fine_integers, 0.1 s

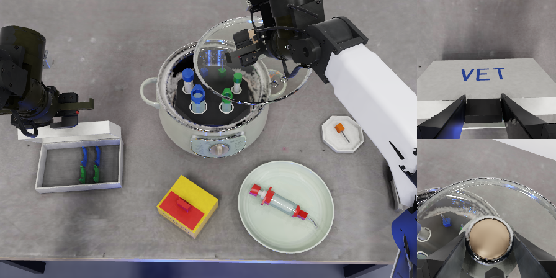R 493 -57 223, 65 31 -70, 44 -90 1, 45. L 345 305 153, 28 4 -96, 11 -99 -1, 34. Camera -1 5 754, 47 2 -88, 4 -100 0
49291,-5747,22291,-26771,-6221,-11315,4518,34489,30472,15259,-30827,-1699,-4484,3407

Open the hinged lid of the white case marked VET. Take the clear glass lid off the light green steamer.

51499,-8170,23962,-26537,-5441,-12179,0,37030,30770,15106,-31059,-1689,-3597,3030
